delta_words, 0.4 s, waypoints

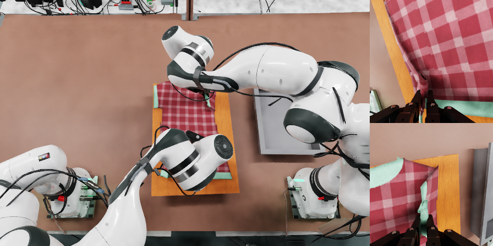R 89 894 472, 42 89 -18, 90 -43 -5, 12. L -52 895 155, -43 90 3, 87 42 -27, 12. Camera 1038, -1 94 35, 100 1 0

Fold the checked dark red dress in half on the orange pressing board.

R near 1 tipaway 0 open 24 L right 0 tipaway 0 open 24
